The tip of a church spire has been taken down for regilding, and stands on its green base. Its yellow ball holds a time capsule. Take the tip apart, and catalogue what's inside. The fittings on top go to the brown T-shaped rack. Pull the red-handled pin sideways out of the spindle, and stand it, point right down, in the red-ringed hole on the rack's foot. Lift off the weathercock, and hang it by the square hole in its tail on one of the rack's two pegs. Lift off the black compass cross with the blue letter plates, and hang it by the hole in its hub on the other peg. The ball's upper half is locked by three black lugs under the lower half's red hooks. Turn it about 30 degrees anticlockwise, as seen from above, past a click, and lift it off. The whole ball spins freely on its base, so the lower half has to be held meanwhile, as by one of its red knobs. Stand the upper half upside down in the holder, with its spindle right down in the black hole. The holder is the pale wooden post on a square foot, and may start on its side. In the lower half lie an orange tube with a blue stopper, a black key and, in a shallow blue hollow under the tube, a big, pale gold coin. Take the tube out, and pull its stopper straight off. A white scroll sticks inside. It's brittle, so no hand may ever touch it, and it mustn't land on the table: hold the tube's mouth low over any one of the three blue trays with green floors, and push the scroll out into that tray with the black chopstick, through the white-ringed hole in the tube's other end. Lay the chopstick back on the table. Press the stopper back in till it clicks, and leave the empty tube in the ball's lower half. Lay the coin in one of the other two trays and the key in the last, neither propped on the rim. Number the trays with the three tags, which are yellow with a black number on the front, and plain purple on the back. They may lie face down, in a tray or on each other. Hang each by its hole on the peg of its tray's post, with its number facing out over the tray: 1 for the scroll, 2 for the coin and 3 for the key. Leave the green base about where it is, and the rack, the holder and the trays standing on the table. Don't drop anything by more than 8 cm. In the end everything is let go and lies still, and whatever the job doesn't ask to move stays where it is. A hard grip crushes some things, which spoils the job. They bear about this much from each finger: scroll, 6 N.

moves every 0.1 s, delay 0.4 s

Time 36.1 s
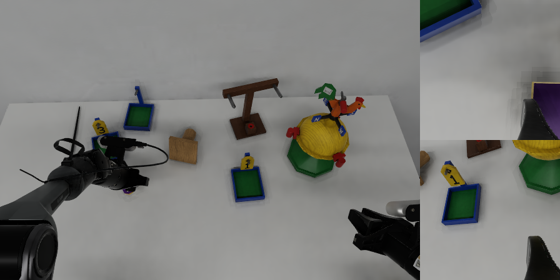C559 R569650296467561572594531517023 L449689326514595529598491483031

R427516518483503502500 L565485488480472473500
R429521512485503501500 L565485486478473473500
R445518506490503500500 L565483484476474474500
R461515503493502499500 L565480482474475474500
R480508502496501499500 L564477481472477474500
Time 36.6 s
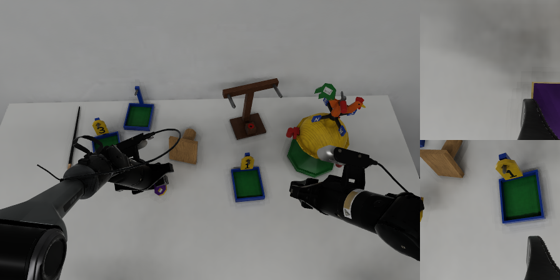C559 R540649307461576551590544503023 L470685324535591523589460523031

R493504502 L564474480471478474500
R499501502 L560472480471481476500
L557471481471483477500
L544476484476487482500
L534481487482491487500
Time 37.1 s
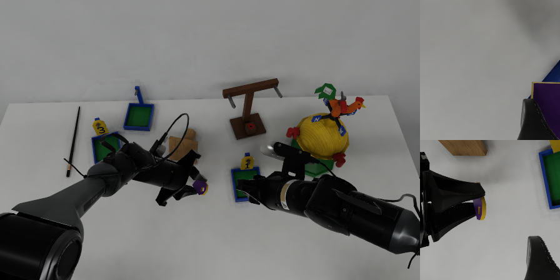C559 R520655308462582542590544495023 L496678320559579514553448567032

L520488491489496492500
L512492493494500495500
L507495494497501497500
L505495495
L505496495
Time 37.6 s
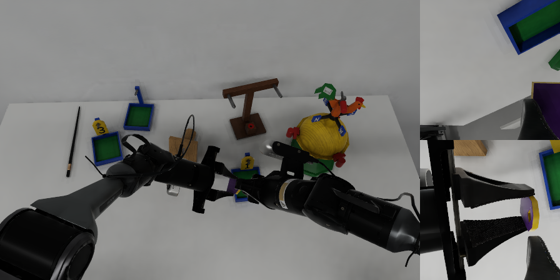C559 R520655309462583542590544495023 L514670316576565508523462590032

L505496495
L504496496
L503497497
L501498499
hold
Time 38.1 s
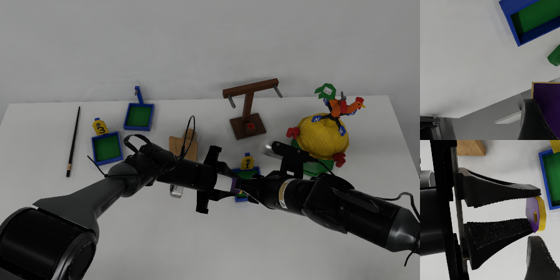C559 R520655309462583541590543495023 L515669316577563507521464591032

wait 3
R500503502
R499505503
R497510506500501500500
R495514508
R493516509
R493517510
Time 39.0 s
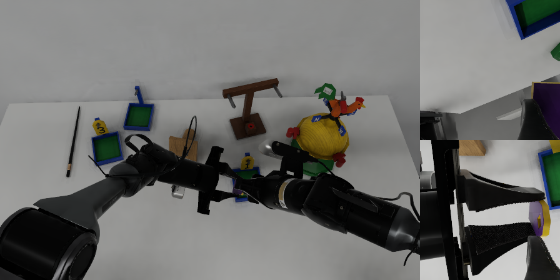C559 R520656309463583541590543495023 L516668315578562506522465591032

R495515508
R497512506
R499508503
R500504501
R500503500
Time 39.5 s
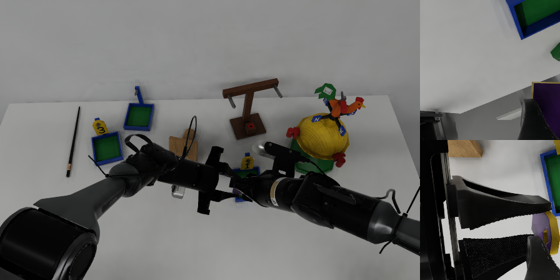C559 R518661312463584541590542494023 L516668315578562506522465591032

R501503500
R501502500
R501502500
hold
hold
hold
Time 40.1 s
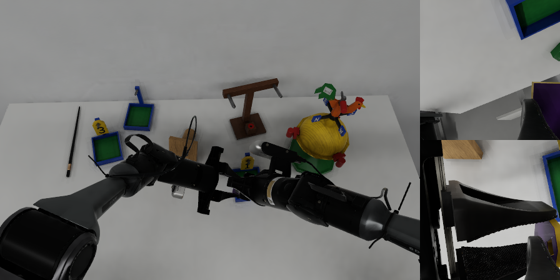C559 R517663313463583541590543494023 L516668315578562506522465591032

hold
hold
R500500500499500500495
R500500500499500500495
R499500499500500500490
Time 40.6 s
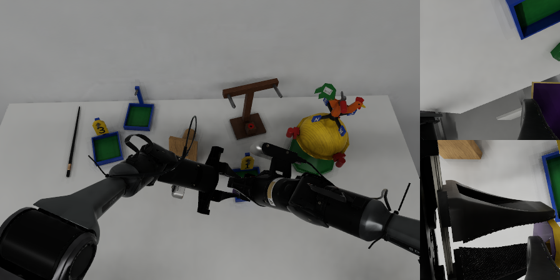C559 R517664313463583542590543494023 L516668315578562506522465591032

R499500499500500500491
R499500499499501500493
R499500499500500500495
R500500499499500499495
R501501499499500499495
hold
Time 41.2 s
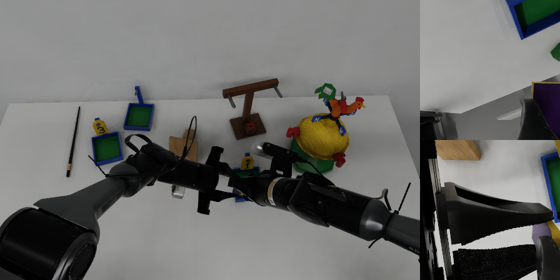C559 R518664313463583542590543494010 L516668315578562506522465591032

hold
R501501499500500499505
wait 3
L500500500501500500515
L500500500501500500515
L500501500500500501508
R498498501
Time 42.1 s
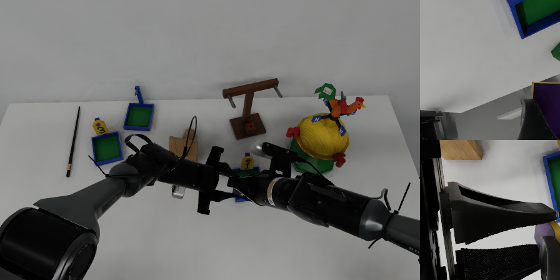C559 R517664313463583542590543494005 L516668315578562505522465591032

R498498501
R498498501
R498498501504493498500 L500502499502500504500
R498498501507485494500 L500503498502499508500
R498498501514469485500 L501502498503497510500
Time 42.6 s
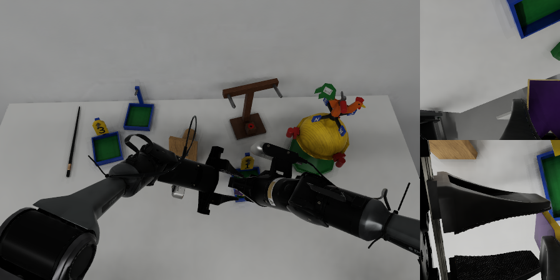C559 R518664313465584541591542493005 L516668315578562505522465591045

R498499500519457477500 L501501499504496510500
R498499500523448472500 L501500499503497507500
R498499499525444470500 L500500500502499503500
R498499499526441468500
R498499499527440468500
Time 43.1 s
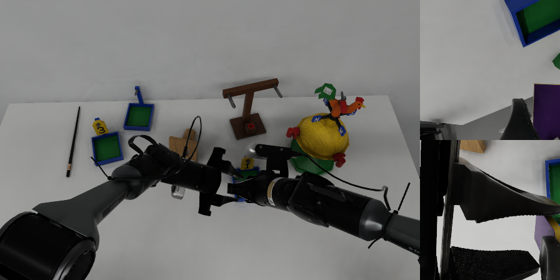C559 R518664313464583542593532517006 L516669314572568508523465591045

R498499499527440468500
R498499499527440468500
R498500499527440468500
R498500499527440468500
R498500498526440468500
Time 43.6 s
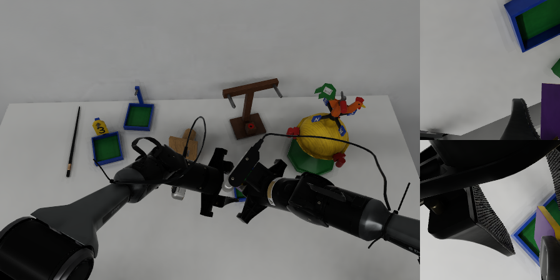C559 R518664313464583542551480584006 L516669314569571511523464591045

R498500498526440468500
R499500499526443469500
R499500499525445471500
R499500499519457477500
R499500499514467483500
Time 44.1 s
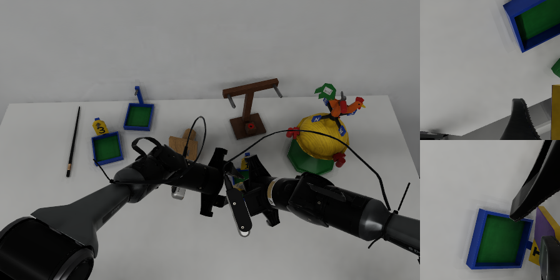C559 R518664313463583542457444571006 L516669314569571511523464590045

R499500499507483491500
R499500499503492497500
hold
hold
hold
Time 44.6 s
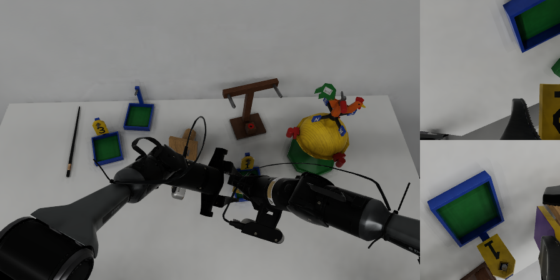C559 R518664313463583542411455509006 L516669314569571511523464590045

hold
hold
hold
hold
hold
